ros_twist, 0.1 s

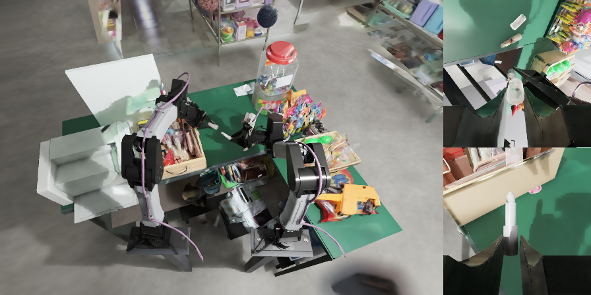R 393 -43 123, 29 94 -19, 96 -29 3, 17. L 421 54 181, 36 -57 -74, 50 -55 67, 17. Camera -175 13 937, 54 -1 -84, 1 -100 2

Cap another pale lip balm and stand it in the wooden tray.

right_twist: {linear: {x: 0.000, y: 0.000, z: 0.000}, angular: {x: 0.00, y: 0.00, z: 0.00}}
right_gripper: {position: 0.000}
left_twist: {linear: {x: 0.000, y: 0.000, z: 0.000}, angular: {x: 0.00, y: 0.00, z: 0.00}}
left_gripper: {position: 0.000}
